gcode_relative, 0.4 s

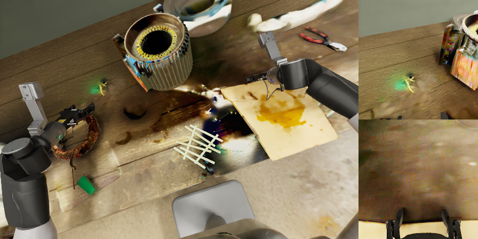R 537 -364 15, 55 -4 -83, -6 -100 0, 69. L 567 318 153, 77 -22 -60, -27 -96 0, 70. Camera 150 -35 719, 40 4 -91, -26 -95 -16

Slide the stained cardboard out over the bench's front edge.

T1 G91 G1 X-14.0 Y0.0 Z0.4 A0.0 B0.3 C0.0 S70.4
